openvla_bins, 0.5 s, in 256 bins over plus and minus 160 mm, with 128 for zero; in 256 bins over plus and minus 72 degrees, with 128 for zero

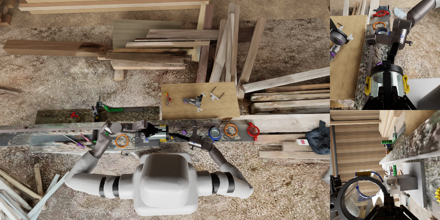R 33 166 1240, -95 -25 19, 8 39 92, 0. L -55 129 1126, 86 14 48, 3 95 -32, 16. Camera 1349, -1 -32 -95

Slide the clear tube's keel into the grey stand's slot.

122 128 128 128 128 128 0 122 128 128 128 128 128 0
